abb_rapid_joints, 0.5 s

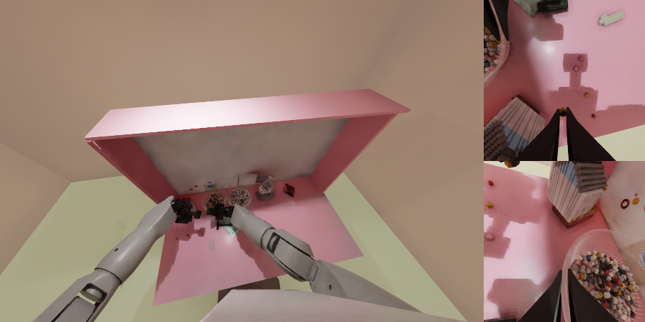R joints -28 9 60 25 15 18 20, 512 273 64, 22 79 -57, 94 -2 33, 7. L joints 4 44 -27 -79 -35 2 69, 439 385 121, -6 -15 -99, -99 10 4, 8. Torso joints -30. Base. Camera 159 59 1003, 66 0 -75, 0 -100 0
T_ROB_R: MoveAbsJ [-28.3,9.0,59.7,25.2,15.2,18.1,20.1], vmax, fine, tool0;
T_ROB_R: g_MoveTo 7.4;
T_ROB_L: MoveAbsJ [4.1,44.4,-27.2,-79.0,-34.5,2.3,68.8], vmax, fine, tool0;
T_ROB_L: g_MoveTo 8.3;
Set_torso [-30.0];
Set_base [0.0,0.0,0.0];

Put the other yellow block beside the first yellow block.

T_ROB_R: MoveAbsJ [-28.4,8.8,59.9,25.8,15.4,17.0,20.5], vmax, fine, tool0;
T_ROB_R: g_MoveTo 1.9;
T_ROB_L: MoveAbsJ [-4.5,41.9,-22.6,-77.3,-32.1,9.9,57.9], vmax, fine, tool0;
T_ROB_L: g_MoveTo 3.2;
